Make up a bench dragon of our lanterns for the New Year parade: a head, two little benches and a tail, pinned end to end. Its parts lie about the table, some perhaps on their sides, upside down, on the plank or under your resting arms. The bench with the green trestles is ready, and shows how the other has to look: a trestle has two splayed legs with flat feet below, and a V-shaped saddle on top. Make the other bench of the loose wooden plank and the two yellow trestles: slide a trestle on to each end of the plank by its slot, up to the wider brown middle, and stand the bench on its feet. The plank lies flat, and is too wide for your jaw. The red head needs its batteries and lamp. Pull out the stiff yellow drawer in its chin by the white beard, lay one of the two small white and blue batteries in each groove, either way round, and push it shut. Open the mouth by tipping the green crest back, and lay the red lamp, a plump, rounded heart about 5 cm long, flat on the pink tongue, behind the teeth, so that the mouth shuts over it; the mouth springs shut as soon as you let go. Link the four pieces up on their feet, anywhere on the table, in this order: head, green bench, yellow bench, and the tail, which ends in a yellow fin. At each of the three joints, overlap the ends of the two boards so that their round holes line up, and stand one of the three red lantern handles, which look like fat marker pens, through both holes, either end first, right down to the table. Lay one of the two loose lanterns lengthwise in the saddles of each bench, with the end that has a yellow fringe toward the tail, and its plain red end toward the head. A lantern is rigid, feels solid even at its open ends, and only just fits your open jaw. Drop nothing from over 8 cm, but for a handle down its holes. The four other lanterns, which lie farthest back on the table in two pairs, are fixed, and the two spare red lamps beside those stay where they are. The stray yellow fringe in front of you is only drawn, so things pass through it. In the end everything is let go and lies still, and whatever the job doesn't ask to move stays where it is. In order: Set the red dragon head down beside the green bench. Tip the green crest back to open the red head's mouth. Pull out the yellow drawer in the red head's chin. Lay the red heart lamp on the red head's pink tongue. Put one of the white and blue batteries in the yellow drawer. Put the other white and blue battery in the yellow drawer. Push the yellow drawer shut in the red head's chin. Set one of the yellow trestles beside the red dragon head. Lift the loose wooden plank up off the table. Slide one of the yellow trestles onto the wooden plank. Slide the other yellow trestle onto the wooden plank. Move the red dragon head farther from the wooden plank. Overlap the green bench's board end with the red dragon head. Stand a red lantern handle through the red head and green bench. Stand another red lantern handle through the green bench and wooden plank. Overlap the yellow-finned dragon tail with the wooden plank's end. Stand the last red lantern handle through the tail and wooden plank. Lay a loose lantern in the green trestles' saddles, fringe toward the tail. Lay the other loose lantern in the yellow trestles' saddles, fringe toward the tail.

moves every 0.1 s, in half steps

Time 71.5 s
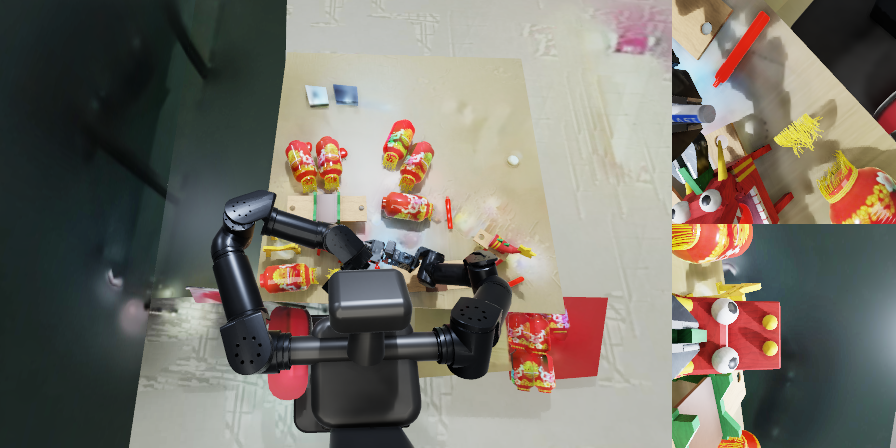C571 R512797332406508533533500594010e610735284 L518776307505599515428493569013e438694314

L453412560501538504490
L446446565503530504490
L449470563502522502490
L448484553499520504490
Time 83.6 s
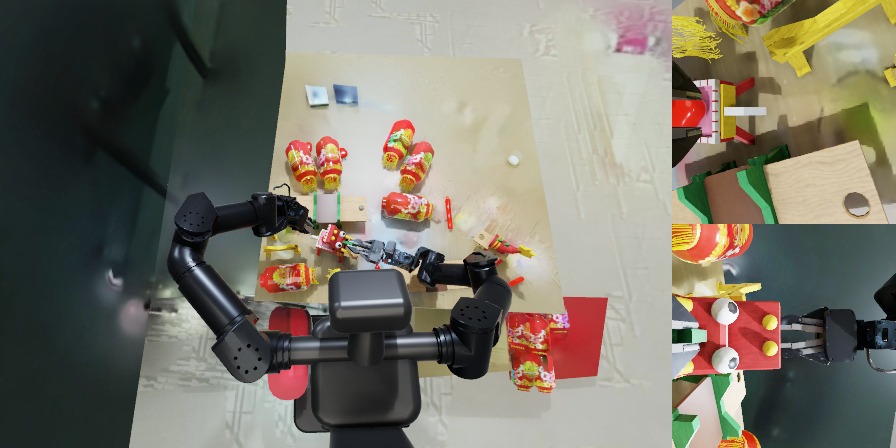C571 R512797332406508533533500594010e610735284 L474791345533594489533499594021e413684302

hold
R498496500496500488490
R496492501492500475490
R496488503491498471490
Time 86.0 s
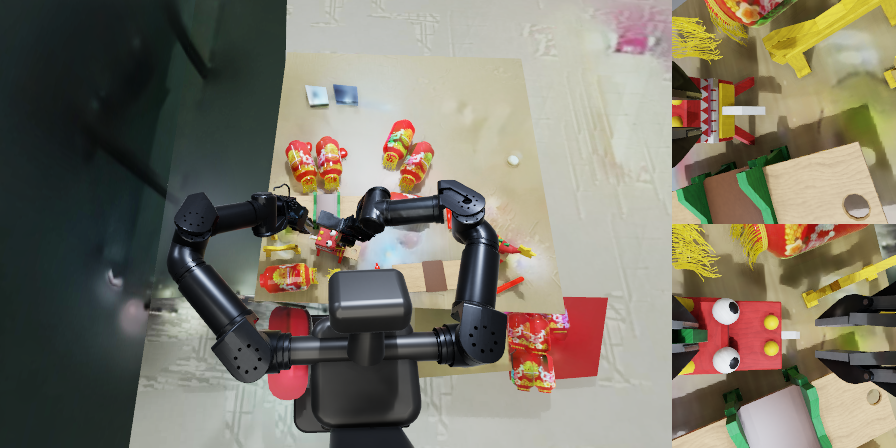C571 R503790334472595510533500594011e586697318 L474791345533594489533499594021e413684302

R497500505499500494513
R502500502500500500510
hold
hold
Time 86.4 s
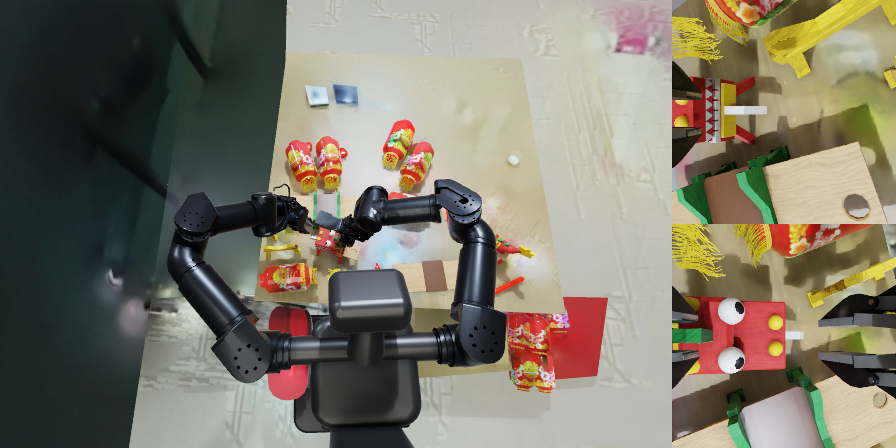C571 R503791334474596509533500595021e584696318 L474791345533594489533499594021e413684302

R496496503
R498498502
R504478501
R510456498
R512440500
R512436502
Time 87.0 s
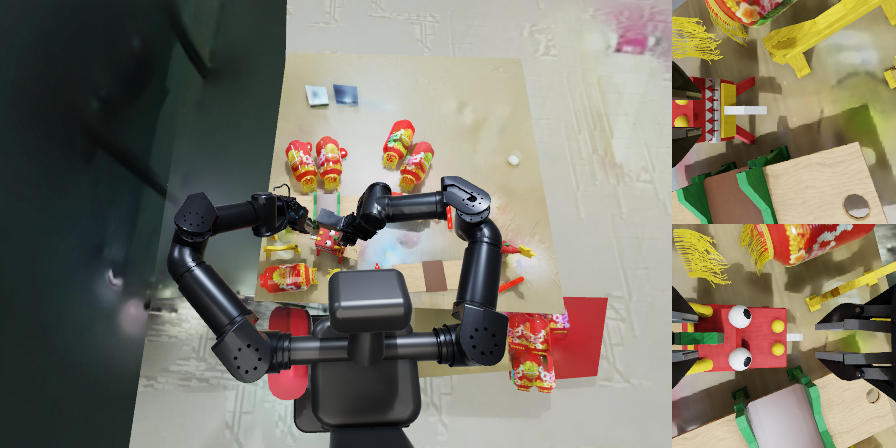C571 R505783333473596509533501594021e587692319 L474791345533594489533499594021e413684302

R507428505
R503420506
R499448506
R499480508
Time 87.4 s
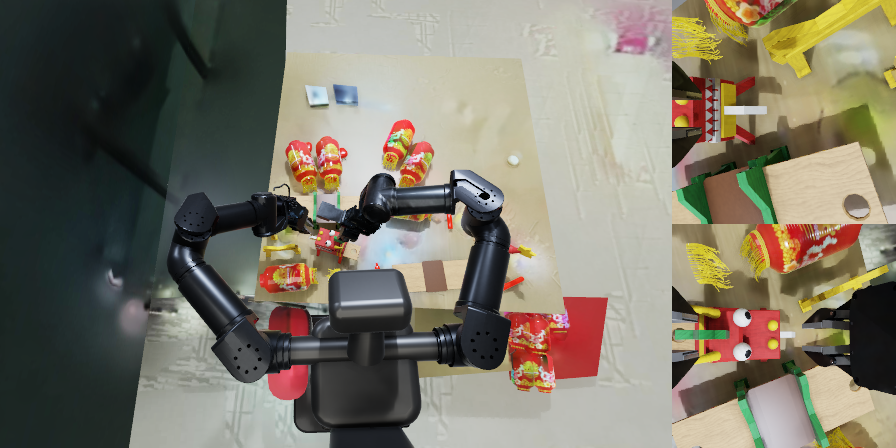C571 R506771334473596509533500594021e589685319 L474791345533594489533499594021e413684302

hold
hold
R529500503e521488495
R576500504e560466482
R588500504e571460476
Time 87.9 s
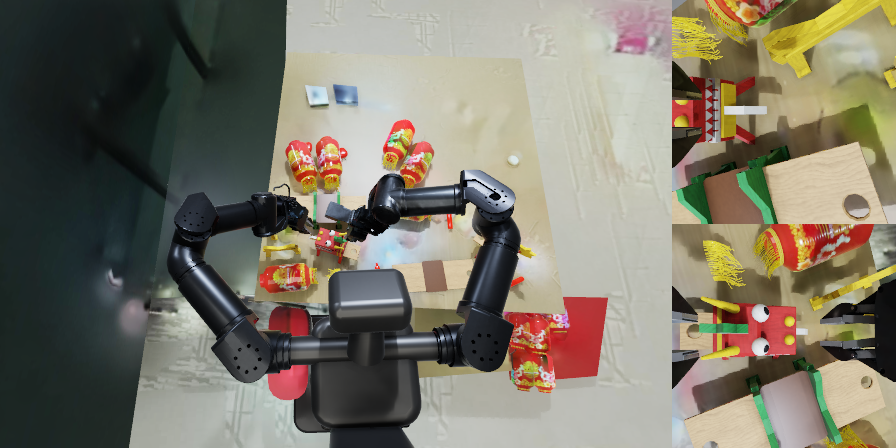C571 R514771334473596509532501595021e595682317 L474791345533594489533499594021e413684302

R551498504e540478485
R514498502
hold
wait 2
L484504499499494504500e495496497
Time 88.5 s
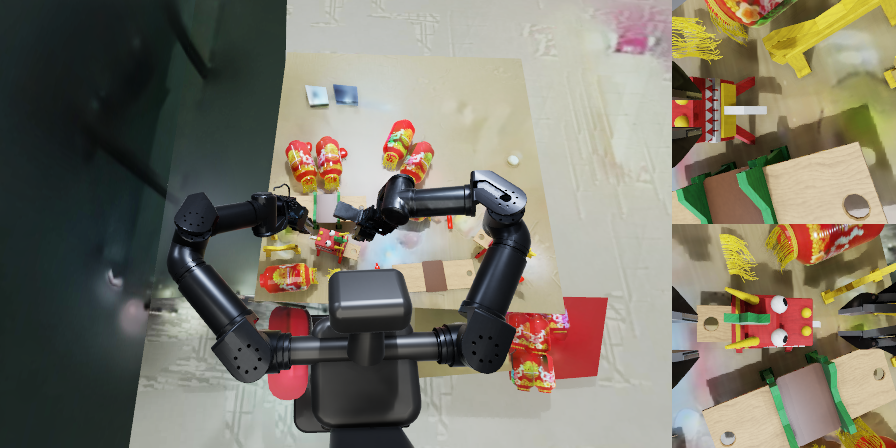C571 R518771334473596509533500594021e600680315 L474791345532594489532500595021e412683301

L436516492500478514500e481486485
L379530479504462528500e465476471
L341534455504454536500e455470459
L336526435502456538500e454472455
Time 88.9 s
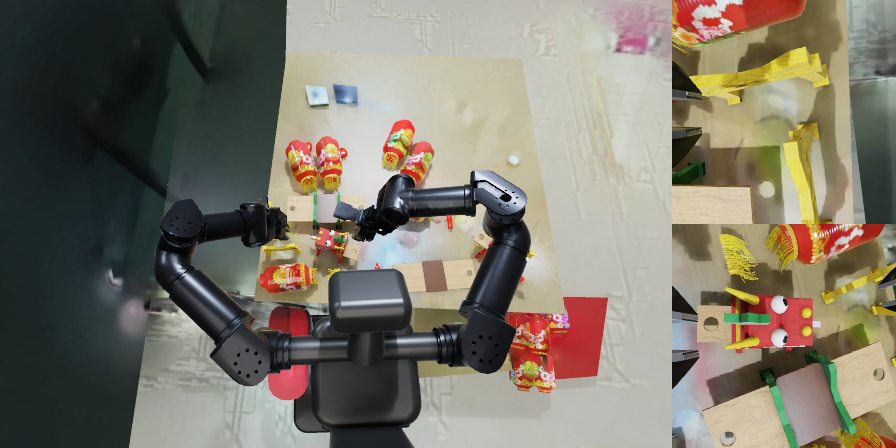C571 R518771334473596509533500594021e600680315 L452796341517598498508501600021e407680297

L357516432501466534500e461478458
L411506449500480522500e475486472
L466500477499492508500e490492487
L495498497
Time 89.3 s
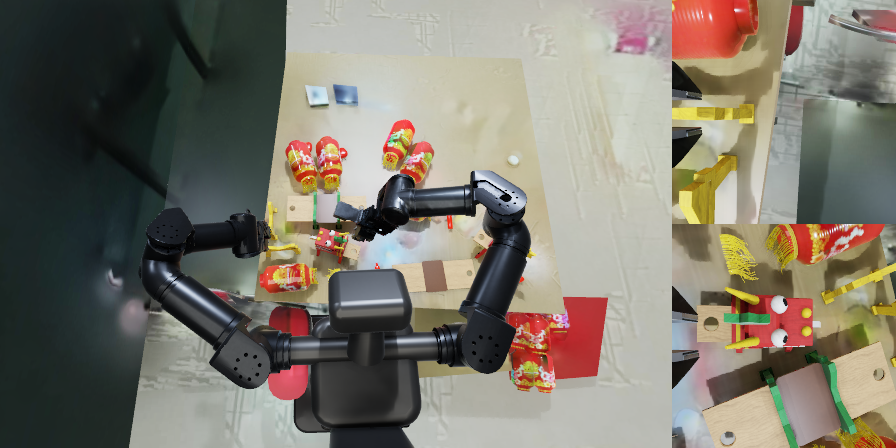C571 R518771334473596509533500594021e600680315 L432798331500600500491500600021e401677291

hold
hold
hold
L502518500500500500512
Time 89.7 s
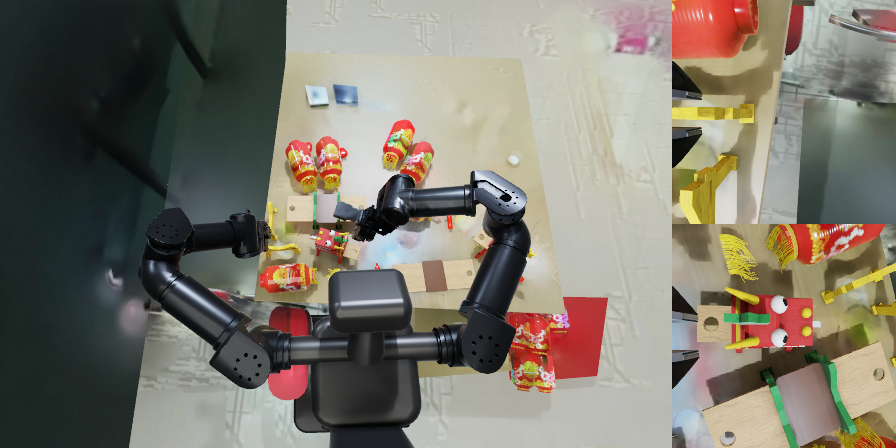C571 R518771334473596509533500594021e600680315 L432799331500600500491500600023e402678291

L500536500500500500512
L500552498500500500508
L500560498
L499546496
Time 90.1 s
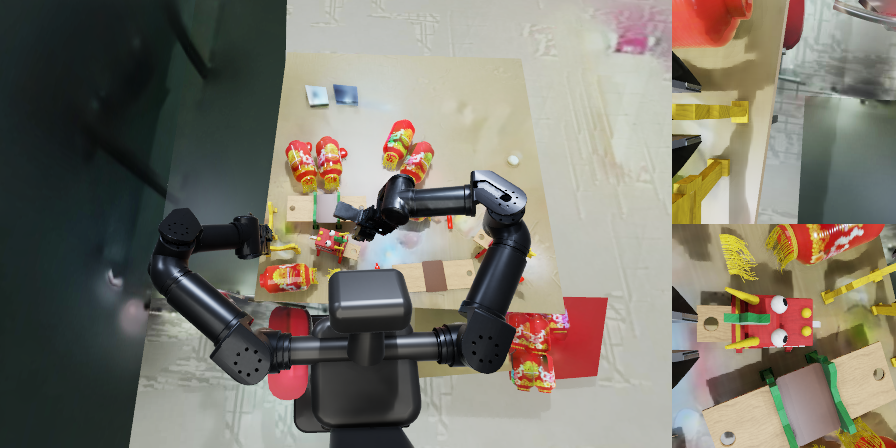C571 R518771334473596509533500594021e600680315 L432808331501600500491500600033e404683294

L499530496
L500514500
L500506500
L500502502500500500467
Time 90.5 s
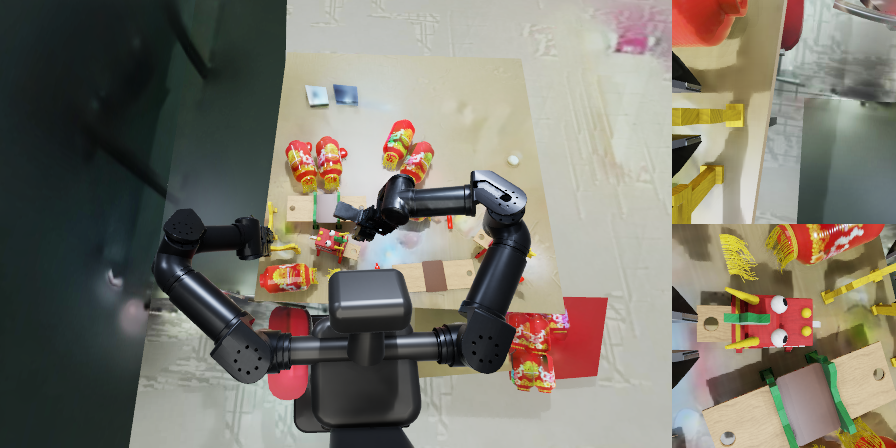C571 R518771334473596509533500594021e600680315 L432811330500600500491500600033e404685294

L500500502500500500467
L500500502500500500480
L500500502500500500489
L500500500500500500489
L500500500500500500489
L506466497500504500490
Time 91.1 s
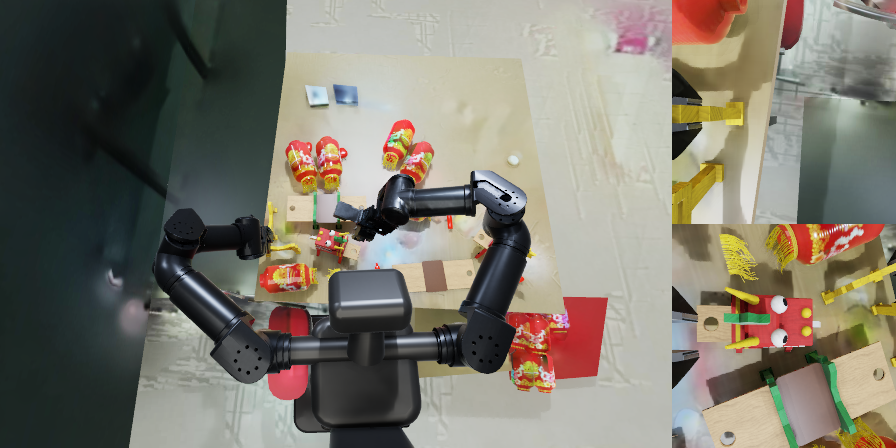C571 R518771334473596509533500594021e600680315 L432811331500600500491500600012e405685295

L512430496500506500490
L526404498502512500490
L536394494502518500490
L549396488502520500490
